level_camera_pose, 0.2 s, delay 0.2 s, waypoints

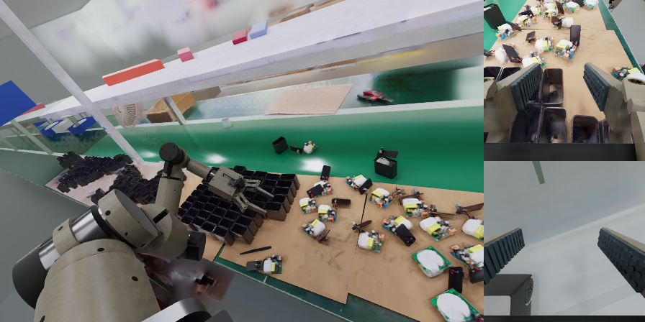R 430 822 -262, 35 90 24, 63 -4 -77, 76. L -145 531 472, 72 57 -39, -48 0 -88, 49. Base. Head 55 50. Camera 619, -24 57 78, 92 39 0
R608705184535590524563496423076 L464633368572557461452500412049 B500500500 E500500

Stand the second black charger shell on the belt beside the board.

L465637368571557460451500413020 B500500499
